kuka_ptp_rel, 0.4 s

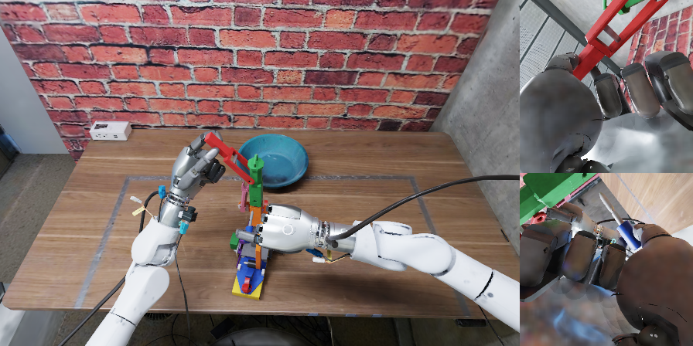R joints -33 -69 -40 -128 -64 23 -25, 400 41 270, 37 63 -68, -10 -70 -71, 13, tips -16 -145 244, -15 -166 244, -3 -137 150, 18 -140 143, 34 -151 127. L joints 54 27 18 -99 -53 -25 -12, 517 107 430, -11 -74 66, 99 -16 -1, 18, tips -43 152 235, -42 177 235, -19 146 142, 0 150 131, 19 159 122. Camera 41 8 890, 66 1 -75, 2 -100 0

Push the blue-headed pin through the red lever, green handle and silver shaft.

R: GRIP(0.0)
L: PTP_REL {A1 -0.03, A2 -0.66, A3 0.65, A4 0.46, A5 0.77, A6 -0.56, A7 0.15}
L: GRIP(0.0)
